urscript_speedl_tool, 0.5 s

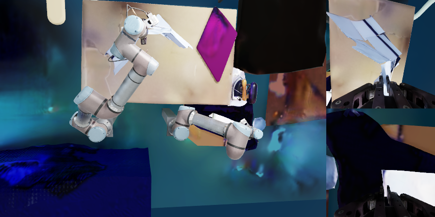R 925 1820 -460, 0 100 0, -100 0 1, 9. L 31 1219 236, 19 98 8, -8 -7 99, 9. Camera 1956, 11 98 -15, 99 -11 0

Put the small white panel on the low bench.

speedl(in_tool([0.000, 0.001, -0.001, 0.00, 0.00, 0.00]), a=5) # right
rq_move(255) # right
speedl(in_tool([0.000, 0.000, 0.000, 0.00, 0.00, 0.00]), a=5) # left
rq_move(255) # left
